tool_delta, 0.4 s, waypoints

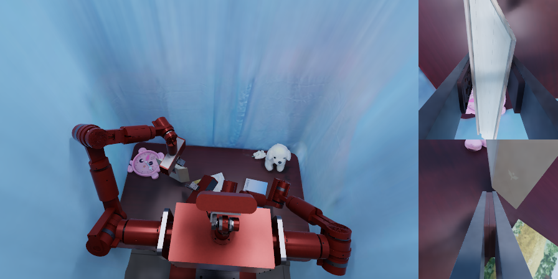R -100 1120 446, -59 65 48, 55 -11 83, 0. L -162 1012 504, -7 99 7, -40 4 -92, 24. Camera 1222, 1 83 55, 100 -1 0

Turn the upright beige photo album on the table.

R500500500 L491470513502505549484
